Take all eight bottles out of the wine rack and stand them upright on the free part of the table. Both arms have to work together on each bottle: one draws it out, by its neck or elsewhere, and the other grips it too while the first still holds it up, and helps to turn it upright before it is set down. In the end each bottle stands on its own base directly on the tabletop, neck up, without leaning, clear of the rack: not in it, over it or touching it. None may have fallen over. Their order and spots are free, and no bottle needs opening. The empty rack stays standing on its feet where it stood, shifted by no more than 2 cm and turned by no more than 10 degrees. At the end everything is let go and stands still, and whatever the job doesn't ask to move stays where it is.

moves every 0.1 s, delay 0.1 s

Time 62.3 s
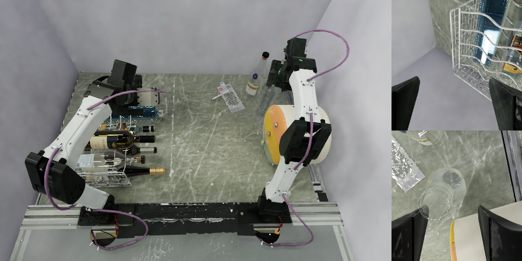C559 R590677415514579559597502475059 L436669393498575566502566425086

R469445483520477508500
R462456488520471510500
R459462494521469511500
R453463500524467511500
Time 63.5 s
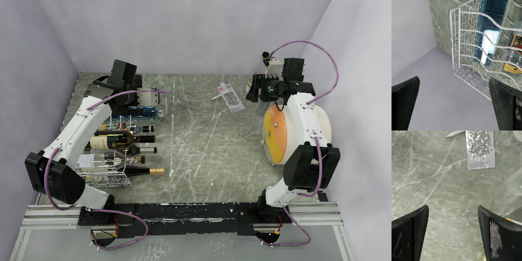C559 R561676402458562566591525534059 L436669393498575566502566425086

R445468507526475510500
R442470506526474510500
R442470507527474511500
R442473508526474511500
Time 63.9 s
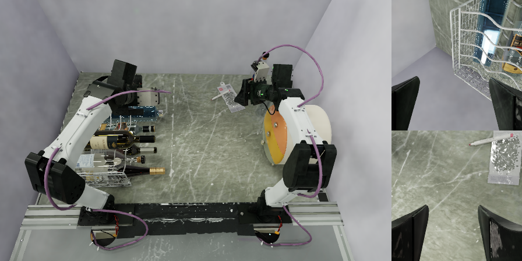C559 R548681403443553562581527552059 L436669393498575566502566425086

R442477507525474511500
R442479509525474512500
R442486509523474512500
R454483507520478510500
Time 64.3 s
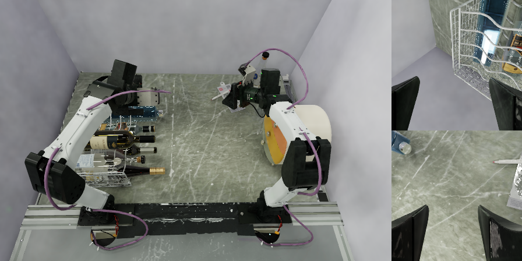C559 R535685404430544556570526567059 L436669393498575566502566425086

R455482506520478510500
R453481505521478511500
R447487504522475511500
R455487501519478510500
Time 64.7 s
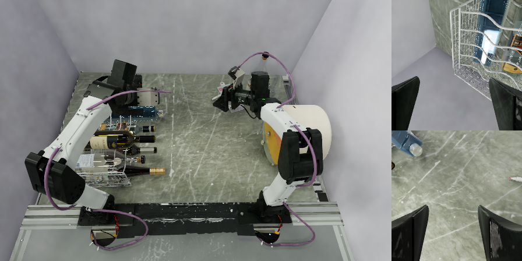C559 R525691406421537550560525576059 L436669393498575566502566425086

R455488501519478510500
R456485502520477511500
R450488503522475512500
R457486500519478511500
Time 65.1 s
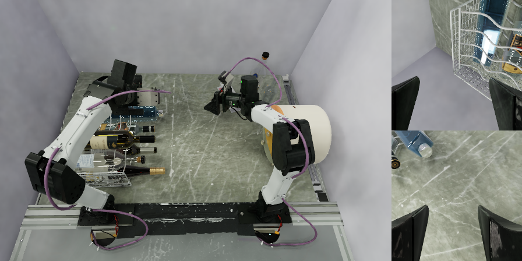C559 R517697407415532542550524583059 L436669393498575566502566425086

R458485500520477511500
R457481500522476512500
R454484502523474513500
R450489502523472513500
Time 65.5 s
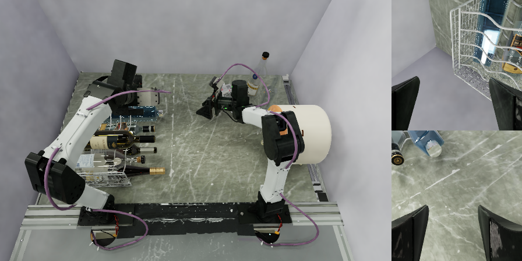C559 R506707408408526530536523590059 L436669393498575566502566425086

R449489501523471514500
R454482501524473514500
R455482500524473514500
R456484498524473514500
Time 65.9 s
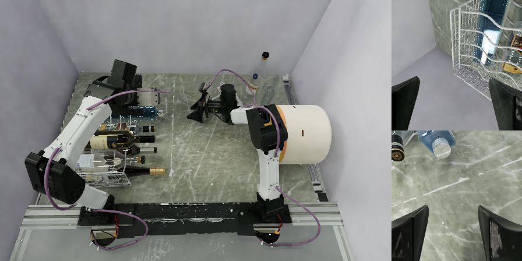C559 R497715409403519518521520596059 L436669393498575566502566425086

R459485498523473513500
R462486495520478511500
R466483494517483509500
R470478494516487508500
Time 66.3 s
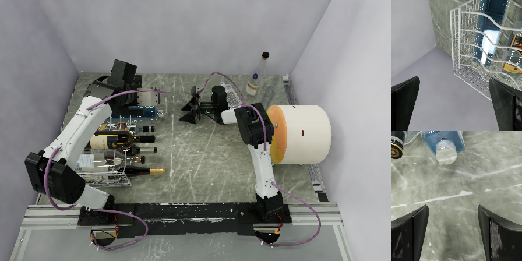C559 R487722410401512505507514599059 L436669393498575566502566425086

R473475495515489508500
R477476497514490508500
R480477498513491507500
R481478499512492507500
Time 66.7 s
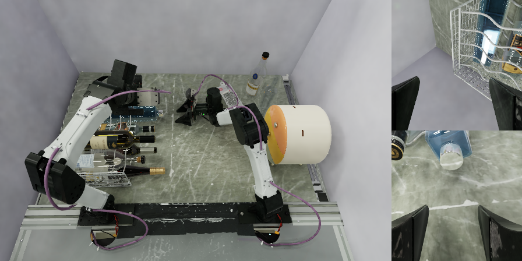C559 R482724410401511501502510599059 L436669393498575566502566425086

R481477498511492507500
R481476498511492507500
R481477498511493507500
R483476499510493506500
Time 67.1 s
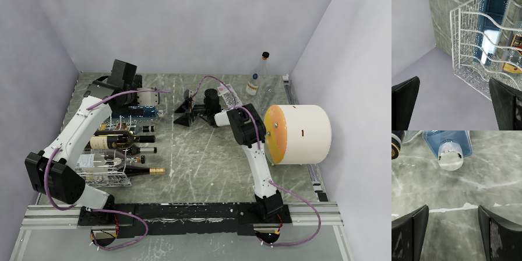C559 R480726410401510501502509600059 L436669393498575566502566425086

R486474499510493506500
R487472499510493506500
R489472498510493506500
R489473498510493506500
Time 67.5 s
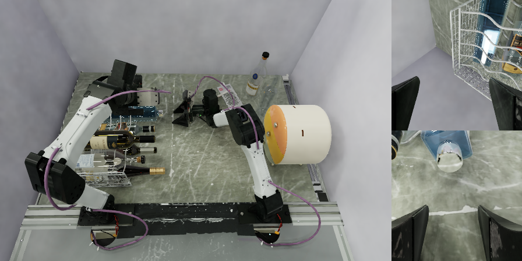C559 R479726410401510501502508600059 L436669393498575566502566425086

R489473498510493506500
R489473497509493506500
R489473497509493506500
R489473497509493506500
R489473497509493506500
R489473497510492506500
R490474497509493506500
R493480496507494505500
R496486496505495503500
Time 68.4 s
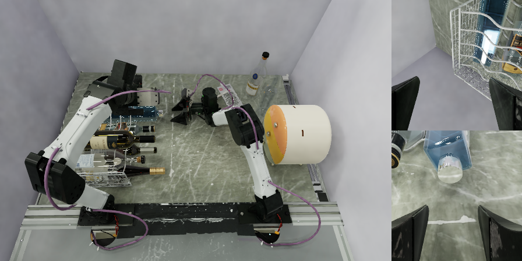C559 R476722410400507499499504600059 L436669393498575566502566425086

R497488496504495503500
R497489496504496502500
R497489496504496502500
R498489497504496502500
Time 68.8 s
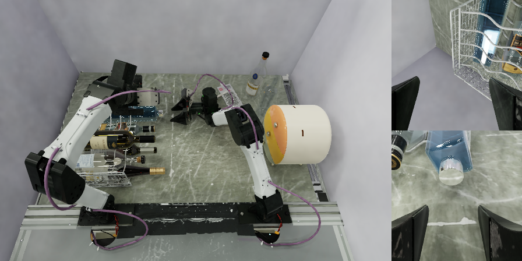C559 R476722410400507498499504600059 L436669393498575566502566425086

R498489497504496502500
R497489496504496502500
R497489496504496502500
R497489496504496502500
R497490496504496502500
R498489497504496502500
R498490497504496502500
R498490498504497502500
R498490498504497502500
R498490499504497502500
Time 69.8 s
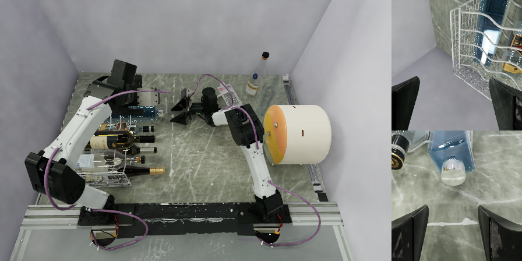C559 R476722410400507497498504600059 L436669393498575566502566425086

R498490499504497502500
R483490499505497503500
R468491498506496503500
R468492498506497503500
R466497497503498502500
R470499499
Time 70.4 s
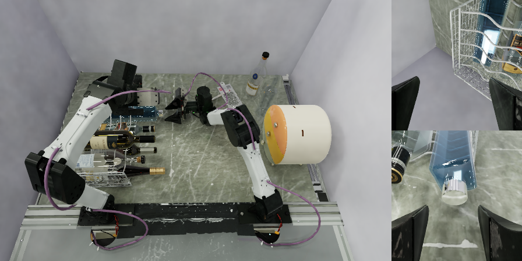C559 R467720408400505493493499600059 L436669393498575566502566425086

R477498504
R483498505
R490500502499501500460
R495501503499501500460
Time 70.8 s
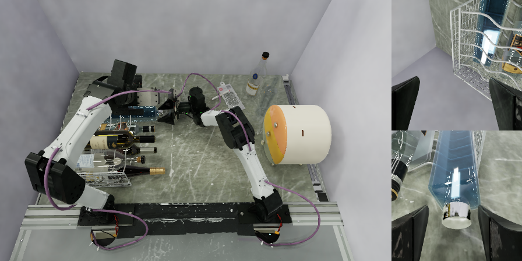C559 R461719409400504494494497600054 L436669393498575566502566425086

R498502501498501500460
R498502497499499500470
R498502497499499500470
R498502497499499500470
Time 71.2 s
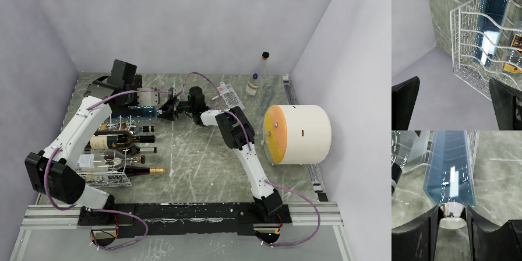C559 R461719410400504496496497600031 L436669393498575566502566425086

R505503497 L507512505495500500500
R513503497 L515524510491500499500
R518504497 L519532513488500499500
R529505497 L524539516486500498500
R538505495497498498490 L524538515485499497500
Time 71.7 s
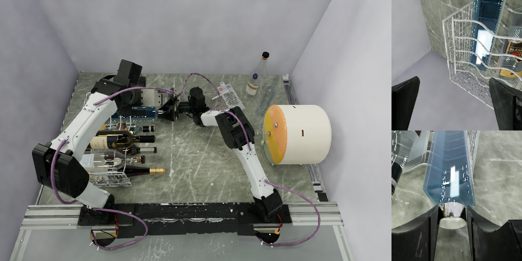C559 R462720410400503496496496600031 L439677396496581558500558419086

R544505495496498498490 L524533513486499496500
R549500496496497498490 L524534513484499495500
R550496495496497500490 L523538511482499495500
R545493494496497501490 L521535509483499496500
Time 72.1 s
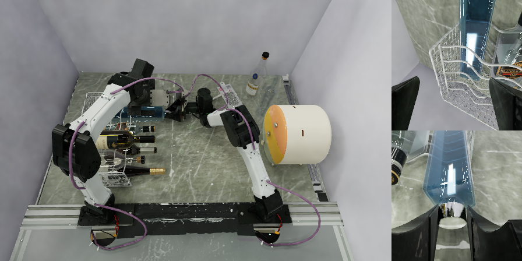C559 R471720410400503497497497600031 L444686401498587549501549413086

R546487494496497502490 L520537506481499496500
R545482494497497504490 L517535503480499496500
R541477494497497504490 L516531503481499496500
R532476494499497504490 L512530500484499497500
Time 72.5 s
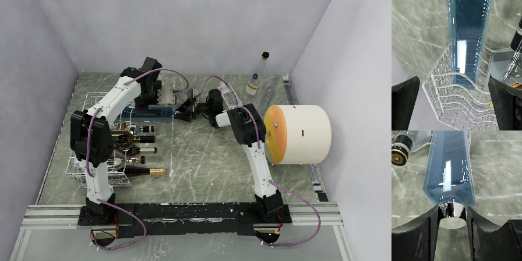C559 R484721410400501498498502600031 L450697406500594534502534406086

R522474495501497503490 L509526496487499498500
R514473495502497503490 L506521494490499498500
R510473495503497503490 L506516497493498498500
R510473496504497503490 L505514499494498498500
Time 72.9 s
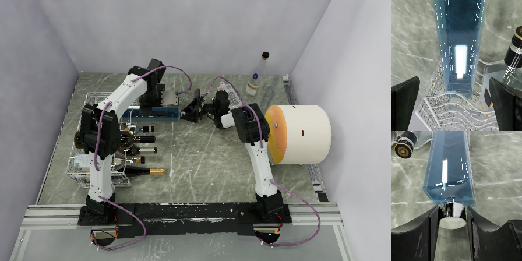C559 R488721410400500498498506600031 L452704406501597525502525403086

R511473496505497503490 L506514500494498498500
R511473496506497503490 L505514500495499498500
R511473496506497503490 L505514500495499498500
R510473497507497503490 L505513499495499498500
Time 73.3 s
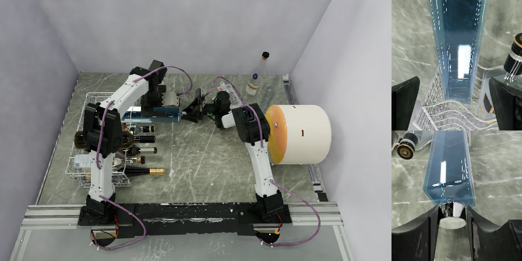C559 R489721409400499498498508600031 L453706406501597523502523403086

R509473497507497503490 L504511499495499498500
R508473497507497503490 L504510499496499498500
R507474497507498502490 L503507500497498498500
R507475497508498502490 L503504500497498498500
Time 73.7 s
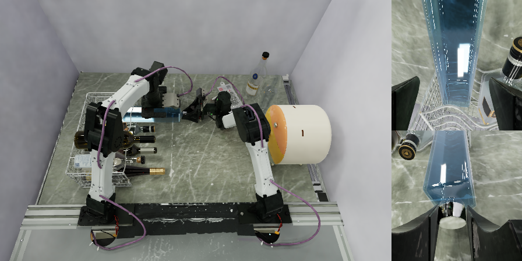C559 R490720409400499498498509600031 L453708406501598522502522402086

R507475497508498502490 L503504500497498498500
R507475498508498502490 L503504500497499498500
R507474498508498502490 L503505499497499498500
R507474498508498502490 L502505499497499499500
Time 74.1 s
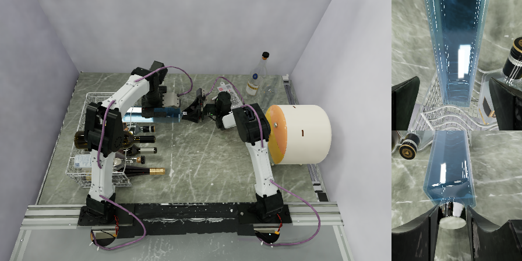C559 R490720409400499498498509600031 L453708406502598522502522402086

R507474498508498502490 L502505499497498499500
R507474498508498502490 L502505499497499499500
R507474498508498502490 L502505499497499499500
R506475499508498502490 L502505499497499499500
R503477499507497502490 L502505499497499499500
R500482499506498502490 L502505499497499499500
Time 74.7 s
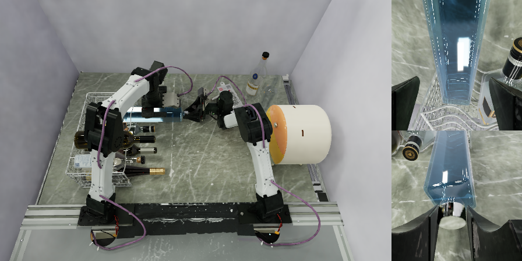C559 R492717409400498498497507600031 L453708406502598522502522402086

R499488499505498502490 L502505499497499499500
R498490499504498501490 L501503498497499499500
R498490499504498501490 L500501497
R498491499504499501490 L500500497
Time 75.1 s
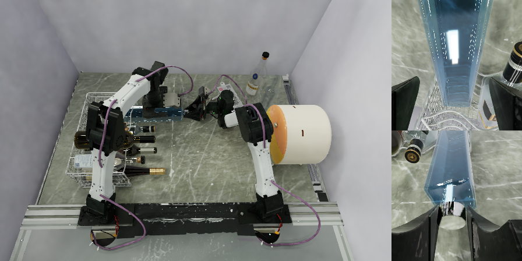C559 R492716409400498497497505600031 L454709407502598520502520402086

R498491499504499501490 L499500498
R498491499503499501490 L499500498
R499491499503499501490 L499500498
R498491499503499501490 L499500498
R498491499504499501490 L499500498
R498491499504499501490 L499500498
R498491499504499501490
R498491499503499501490
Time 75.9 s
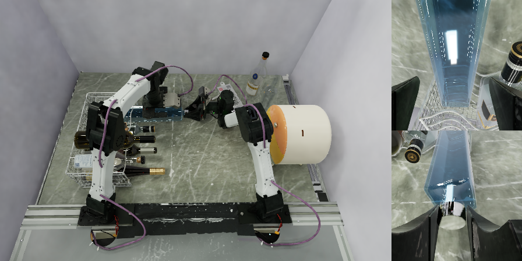C559 R492716409400498497497505600031 L454709406502598519503519402086

R498491499503499501490
R498491499503499501490
R498491499503499501490
R498491499503499501490 L500515504
R499491500503499501490 L501529507500501499500
R499492500503499501490 L502532508
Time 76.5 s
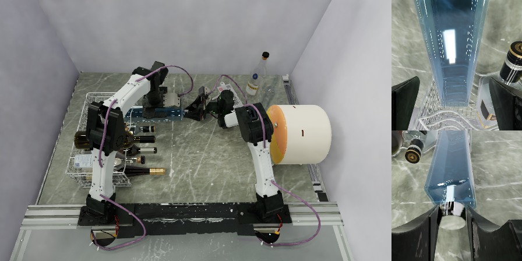C559 R492716409400498497497505600031 L454711407503598519503519402086

R499492499503499501490 L501538508
R498492499503499501490 L501538508
R499492499 L501534508501501499483
R499493499 L500530506501501500483
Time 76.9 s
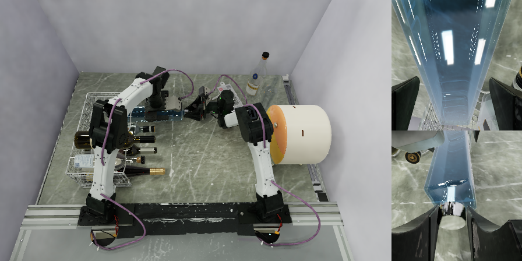C559 R492716409400497497497504600031 L455719408503598518503518402084

R499493499 L499521505502501500460
R499493499 L499514503502501500460
R498493499 L498508501501501500460
R498493499 L498505502502501500460
